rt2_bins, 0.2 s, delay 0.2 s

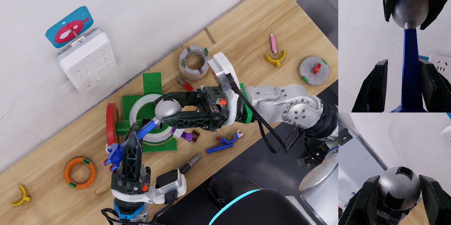R 249 -26 370, 48 84 26, 74 -22 -64, 42. L 249 36 353, 61 -59 54, 44 -31 -84, 30. Camera 127 59 1050, 17 -12 -98, -60 -80 0

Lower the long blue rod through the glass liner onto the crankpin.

0 128 129 128 128 128 129 159 128 128 128 128 128 128 151
